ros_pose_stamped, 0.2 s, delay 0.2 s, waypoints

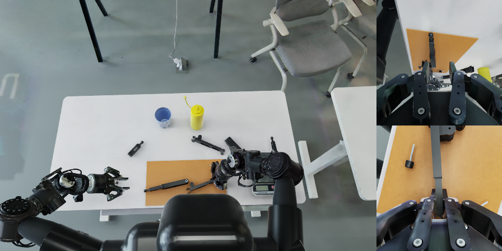R 307 -108 27, -10 30 -95, 95 30 0, 12. L 271 272 131, 15 -65 -74, 97 22 0, 37. Camera 34 -2 1272, 41 1 -91, 0 -100 -1
right_pose: {position: {x: 0.3071, y: -0.1084, z: 0.0266}, orientation: {x: -0.585, y: -0.795, z: -0.094, w: 0.129}}
right_gripper: {position: 0.0116}
left_pose: {position: {x: 0.2711, y: 0.2715, z: 0.1309}, orientation: {x: 0.581, y: 0.731, z: -0.224, w: 0.279}}
left_gripper: {position: 0.0371}

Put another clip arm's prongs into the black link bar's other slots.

right_pose: {position: {x: 0.3061, y: -0.1079, z: 0.0269}, orientation: {x: -0.602, y: -0.781, z: -0.094, w: 0.136}}
right_gripper: {position: 0.0000}
left_pose: {position: {x: 0.2711, y: 0.2115, z: 0.1209}, orientation: {x: 0.582, y: 0.730, z: -0.225, w: 0.279}}
left_gripper: {position: 0.0383}
